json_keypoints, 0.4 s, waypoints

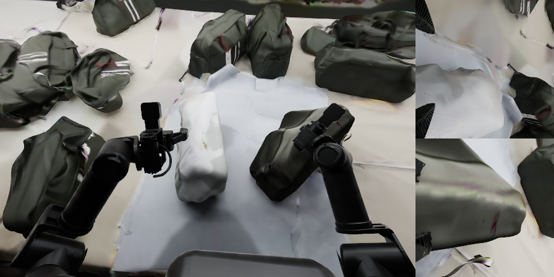R 611 -360 235, 50 -48 -72, -69 -72 0, 45. L 522 228 318, 73 9 -68, 15 -99 4, 95. Camera 143 36 957, 49 6 -87, 11 -99 0
{"right": {"points": [550.8, -303.0, 321.8, 633.3, -336.8, 235.1, 588.0, -383.9, 235.0]}, "left": {"points": [434.4, 217.0, 400.0, 530.4, 171.0, 320.4, 512.9, 284.2, 316.2]}}

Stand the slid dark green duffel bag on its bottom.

{"right": {"points": [476.1, -216.5, 347.8, 558.5, -236.4, 262.2, 551.3, -255.4, 262.2]}, "left": {"points": [398.9, 361.5, 386.1, 494.2, 314.1, 306.6, 477.9, 427.2, 301.8]}}
